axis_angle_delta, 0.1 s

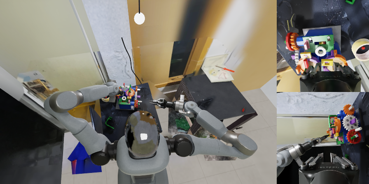R 361 -103 264, 39 89 -23, -10 -21 -97, 21. L 498 132 186, 39 -13 -91, 23 97 -4, 33. Camera -173 16 1247, 54 -3 -84, -8 -100 -2

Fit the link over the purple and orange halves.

right gripper: 2.1
left position: -0.4 2.2 -1.2; rotation: 0.37 0.42 0.83 7.2; gripper: 1.8
